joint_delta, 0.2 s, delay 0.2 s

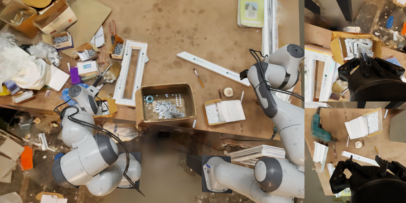R joints -9 -3 -1 -117 -1 115 -6, 529 -404 310, 0 0 -100, 8 100 0, 87. L joints 7 3 23 -148 0 149 18, 370 536 87, -6 1 -100, -19 98 2, 11. Camera 174 135 1285, 20 1 -98, 4 -100 0

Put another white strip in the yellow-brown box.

R500500500500500500500501 L507522496504454518546489
